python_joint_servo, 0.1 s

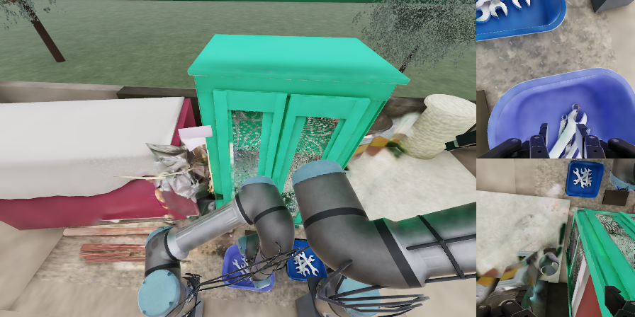R joints 1 -115 75 -52 -61 -89, 267 -529 996, 49 -1 -87, -1 100 -2, 88. L joints 16 -27 122 -180 -99 -146, 208 -82 127, -17 3 -98, -94 30 17, 37. Camera -83 63 1327, 68 0 -73, 0 -100 0
right.servo_j([0.011, -2.004, 1.316, -0.902, -1.061, -1.561])
right.gripper.move(0.088)
left.servo_j([0.287, -0.479, 2.123, -3.144, -1.730, -2.546])
left.gripper.move(0.037)

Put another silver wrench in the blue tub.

left.servo_j([0.267, -0.465, 2.169, -3.150, -1.669, -2.106])
